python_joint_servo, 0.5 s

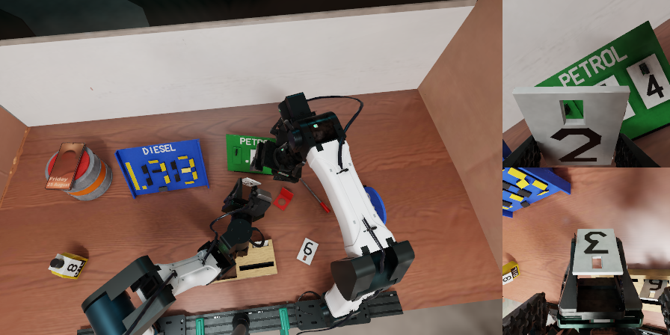R joints 12 102 108 -82 -27 29, 343 -103 256, 11 47 -87, -21 -85 -49, 71. L joints -57 103 42 54 -42 25, 347 -53 170, 97 -24 -10, -26 -83 -50, 43. Camera 49 -50 878, 45 -3 -89, -10 -99 -2
right.servo_j([0.210, 1.782, 1.881, -1.435, -0.467, 0.501])
right.gripper.move(0.071)
left.servo_j([-0.997, 1.805, 0.726, 0.949, -0.725, 0.430])
left.gripper.move(0.043)

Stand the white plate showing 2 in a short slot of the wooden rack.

right.servo_j([0.229, 1.802, 1.823, -1.393, -0.499, 0.552])
left.gripper.move(0.033)
